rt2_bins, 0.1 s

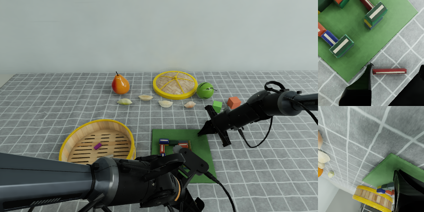R 383 -130 19, 10 60 -79, -89 -30 -34, 0. L 175 -29 29, 20 -27 -94, -72 -69 4, 86. Camera 4 27 507, 73 -1 -68, -1 -100 0

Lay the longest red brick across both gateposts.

0 129 128 129 130 127 127 255 128 128 125 129 128 128 35
